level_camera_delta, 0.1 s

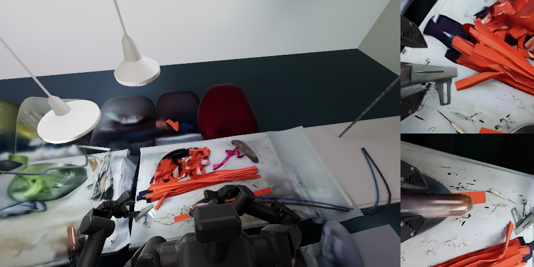R 13 1111 314, -57 81 -13, -20 1 98, 39. L -406 1109 302, 37 88 29, 61 1 -79, 63. Camera 1209, -1 78 62, 100 1 0

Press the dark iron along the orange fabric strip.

R503456499500499501481 L500500500500500500501
